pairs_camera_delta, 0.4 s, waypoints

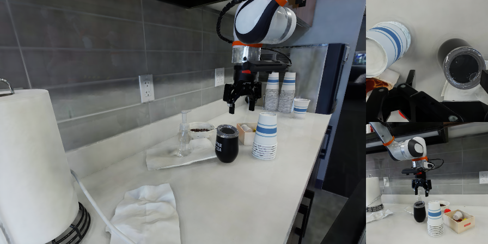R 211 -34 676, 2 96 29, -91 14 -39, 88. Camera 373, -3 -95 -31

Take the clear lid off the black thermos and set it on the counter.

position x=-46 y=+24 z=+31 rotation rx=+0.8 ry=+4.0 rz=+1.2 grip=+1
